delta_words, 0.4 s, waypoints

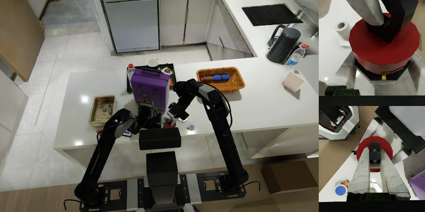R 46 900 486, -48 82 -32, -71 -14 68, 14. L 35 965 495, 92 38 6, 0 15 -99, 68. Camera 1018, -2 83 55, 100 2 0

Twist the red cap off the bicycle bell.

R right 51 up 26 away 33 tipnear 2 cw 11 tipleft 1 close 14 L left 2 down 4 tipaway 0 close 41
